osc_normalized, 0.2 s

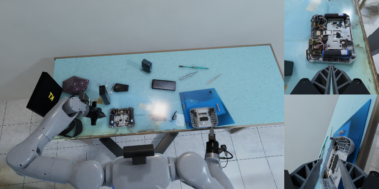R 200 -431 69, 94 -25 -21, -28 -29 -91, 27. L 334 200 56, -1 -56 -83, -100 2 0, 0. Camera -14 -10 1219, 38 -3 -93, -8 -100 -1

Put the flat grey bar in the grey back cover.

[0.079, -0.128, 0.063, -0.178, 0.137, 0.223, 0.31, 0.000, 0.000, 0.000, 0.000, 0.000, 0.000, 1.00]
